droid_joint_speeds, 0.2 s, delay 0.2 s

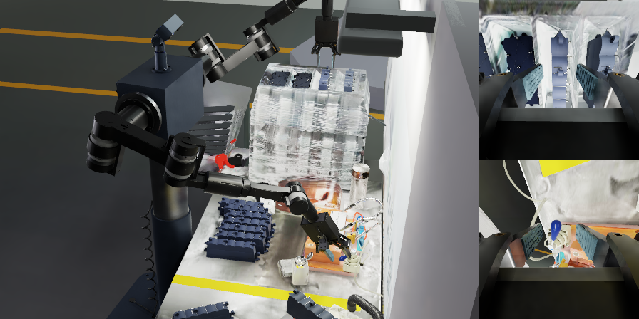R joints -17 90 -26 86 43 115, 743 -97 114, 44 28 -85, -90 6 -44, 55. L joints -36 37 -47 103 -123 94, 491 639 522, 2 14 -99, 99 14 4, 54. Torso joints 332. Base. Head 8 45. Camera 989 -1756 1425, -30 82 -49, 94 35 0

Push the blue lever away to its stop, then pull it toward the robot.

[0.06, -0.15, -0.21, -0.04, 0.06, 0.08, 0.34, -0.05, 0.06, 0.07, 0.02, -0.03, 0.02, 0.34, 0.000, 0.000, 0.000, 0.00, 0.00, 0.00]
